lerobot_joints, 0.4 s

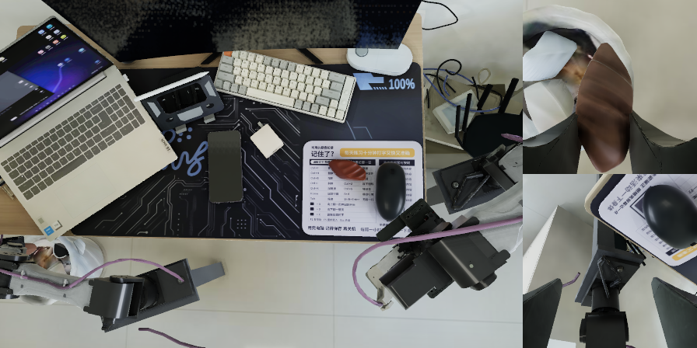R joints 110 86 72 -77 1 0, -70 -199 877, 3 -1 -100, 94 35 2, 86. L joints 62 187 118 21 -4 -14, 257 899 411, 25 62 -74, 96 -25 12, 38. Camera -4 7 1724, 17 6 -98, -32 -94 -12
{"right_j1.pos": 110.5, "right_j2.pos": 85.5, "right_j3.pos": 71.5, "right_j4.pos": -76.9, "right_j5.pos": 1.4, "right_j6.pos": -0.1, "right_grip.pos": 99, "left_j1.pos": 62.3, "left_j2.pos": 187.3, "left_j3.pos": 118.0, "left_j4.pos": 21.2, "left_j5.pos": -3.8, "left_j6.pos": -14.2, "left_grip.pos": 44}

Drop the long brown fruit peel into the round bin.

{"right_j1.pos": 110.5, "right_j2.pos": 85.5, "right_j3.pos": 71.5, "right_j4.pos": -76.9, "right_j5.pos": 1.4, "right_j6.pos": -0.1, "right_grip.pos": 100, "left_j1.pos": 61.2, "left_j2.pos": 202.5, "left_j3.pos": 141.3, "left_j4.pos": 16.9, "left_j5.pos": -10.9, "left_j6.pos": -19.7, "left_grip.pos": 38}
